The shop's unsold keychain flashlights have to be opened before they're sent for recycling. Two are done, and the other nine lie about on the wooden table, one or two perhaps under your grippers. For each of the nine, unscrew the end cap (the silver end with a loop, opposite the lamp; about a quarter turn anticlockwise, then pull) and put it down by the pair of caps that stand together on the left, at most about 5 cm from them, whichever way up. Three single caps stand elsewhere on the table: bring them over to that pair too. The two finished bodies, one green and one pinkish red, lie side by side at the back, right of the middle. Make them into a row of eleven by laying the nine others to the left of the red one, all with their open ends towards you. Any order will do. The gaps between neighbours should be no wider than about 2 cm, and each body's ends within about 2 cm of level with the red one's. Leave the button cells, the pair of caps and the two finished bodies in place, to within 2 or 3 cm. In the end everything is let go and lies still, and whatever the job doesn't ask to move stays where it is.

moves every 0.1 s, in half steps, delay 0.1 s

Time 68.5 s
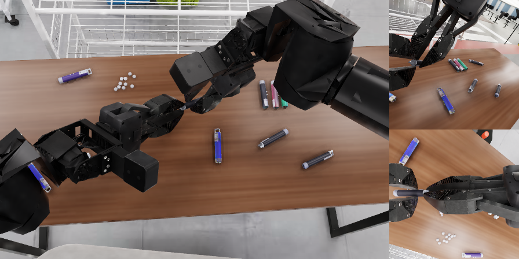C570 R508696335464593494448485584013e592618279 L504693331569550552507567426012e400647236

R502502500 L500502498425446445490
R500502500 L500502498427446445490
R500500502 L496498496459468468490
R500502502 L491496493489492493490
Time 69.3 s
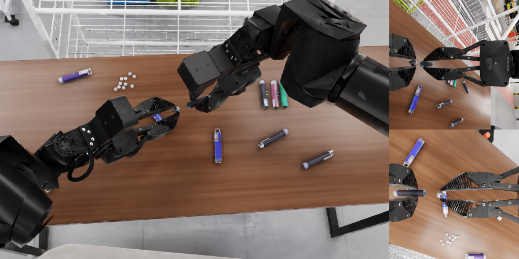C570 R513698337463593494445483582013e593618279 L499692328569551551550517415012e405654227

R562520520515478491490 L438512482491498507490
R562518520517474488490 L436514484489498507490
R560516520517472486490 L434516486491498507490
R562516520517472486490 L434516484491496509490
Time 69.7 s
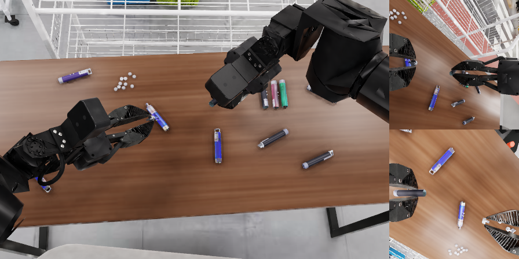C570 R525702341471596499429479567013e596616278 L486695325565558549551514415012e398650223

R556514519517472488490 L436518482489496509490
R556516517515472487490 L438516484489498507490
R548514516515472485490 L436518486489498507490
R540514514515472487490 L434520486489496509490
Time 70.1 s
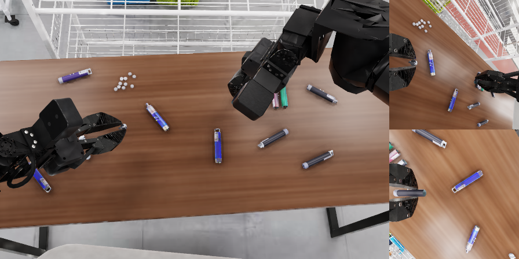C570 R535705344480598505414480547012e597614278 L473699321561566545552510415012e392645221

R531514511513470487490 L432520486489496509490
R529514509511470485490 L434520484489496509490
R519512508511470485490 L441520487489496509490
R517514506510470483490e490502505 L451518487489496509490
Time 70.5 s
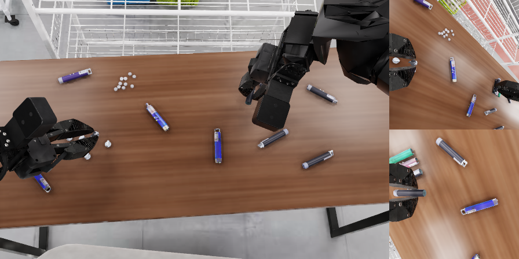C570 R541707346488599511404486524012e595612280 L460703318555573541554506416012e388641220

R512516503510470483490e486504505 L457514490491496509490
R506516501509470485490 L463512493491498509490
R502516500507472485490 L471512495489496507490
R500514502507476487490 L475512494489496509490
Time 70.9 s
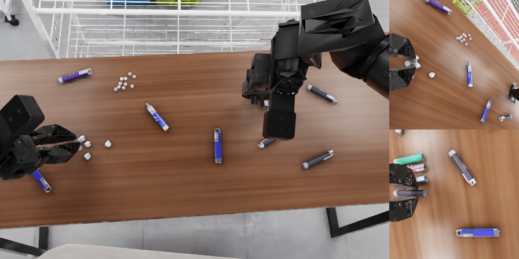C570 R542710346497599516400497502012e593612281 L451706317548580536556504417012e386638221

R500514502503488494490 L481512494491498509490
R500512498 L484510498491498509490
R500508500 L488512497491496509490
R502506500 L494512499493496507490e514512519
